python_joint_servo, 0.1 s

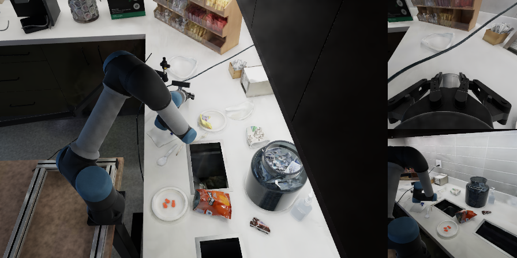R joints -137 -44 112 -207 -65 -21, 338 642 38, 20 77 -60, 97 -26 0, 47. Camera 327 -510 1128, 4 64 -77, 100 -4 1
arm.servo_j([-2.391, -0.769, 1.958, -3.604, -1.131, -0.362])
arm.gripper.move(0.047)

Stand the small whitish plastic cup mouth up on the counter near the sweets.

arm.servo_j([-2.397, -0.805, 1.975, -3.585, -1.128, -0.366])
